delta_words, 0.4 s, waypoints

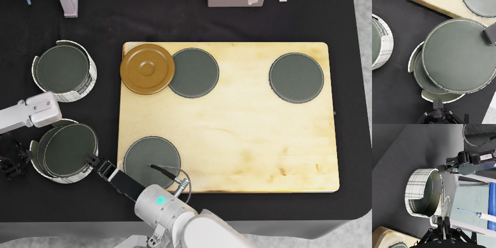R -173 789 175, -74 38 55, -30 -93 23, 3. L -302 829 194, 24 97 10, 40 0 -91, 0. Camera 873, -2 96 29, 100 2 0

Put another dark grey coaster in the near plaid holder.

R left 15 up 1 away 3 ccw 2 close 3 L right 0 tipaway 0
